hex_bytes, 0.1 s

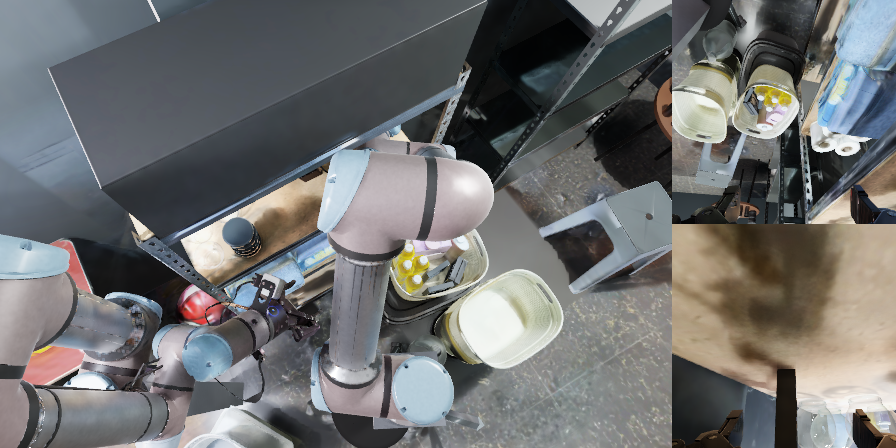R -134 998 569, -85 52 -6, 6 -1 -100, 87. L -67 965 192, 53 69 49, -68 0 74, 88. Camera 1057, 0 93 36, 100 0 0

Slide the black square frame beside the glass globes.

80680C7EC806800809013800800800800800800009
